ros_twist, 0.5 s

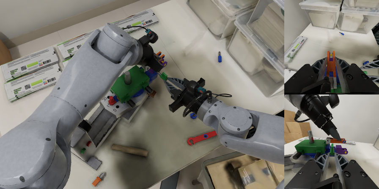R 427 -232 141, 94 23 -24, 24 -97 1, 12. L 515 -237 151, 17 -64 -75, -97 -25 -1, 22. Camera 117 23 809, 41 -21 -89, -47 -89 0

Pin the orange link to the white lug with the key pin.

right_twist: {linear: {x: 0.001, y: 0.007, z: -0.003}, angular: {x: 0.00, y: 0.00, z: 0.00}}
right_gripper: {position: 0.000}
left_twist: {linear: {x: 0.000, y: 0.000, z: -0.009}, angular: {x: -0.03, y: 0.00, z: 0.02}}
left_gripper: {position: 0.000}
